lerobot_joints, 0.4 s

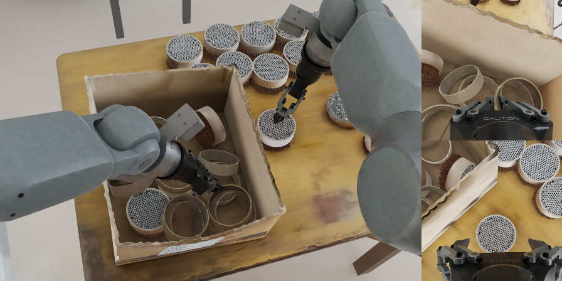R joints -131 -82 49 27 86 -28 -75, 708 -205 120, 8 14 -99, 86 -50 0, 101. L joints 117 74 -68 -89 -121 23 18, 534 -62 83, 14 -53 -84, -86 -49 17, 10. Camera 169 3 870, 51 -5 -86, -1 -100 6
{"right_j1.pos": -131.1, "right_j2.pos": -81.8, "right_j3.pos": 48.7, "right_j4.pos": 27.4, "right_j5.pos": 85.8, "right_j6.pos": -28.1, "right_j7.pos": -74.8, "right_grip.pos": 100, "left_j1.pos": 116.5, "left_j2.pos": 73.9, "left_j3.pos": -68.5, "left_j4.pos": -89.0, "left_j5.pos": -121.1, "left_j6.pos": 23.3, "left_j7.pos": 17.6, "left_grip.pos": 10}

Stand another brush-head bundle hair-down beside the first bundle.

{"right_j1.pos": -131.1, "right_j2.pos": -81.8, "right_j3.pos": 48.7, "right_j4.pos": 27.4, "right_j5.pos": 85.8, "right_j6.pos": -28.1, "right_j7.pos": -74.8, "right_grip.pos": 100, "left_j1.pos": 116.5, "left_j2.pos": 73.9, "left_j3.pos": -68.4, "left_j4.pos": -89.0, "left_j5.pos": -121.1, "left_j6.pos": 23.3, "left_j7.pos": 17.6, "left_grip.pos": 82}
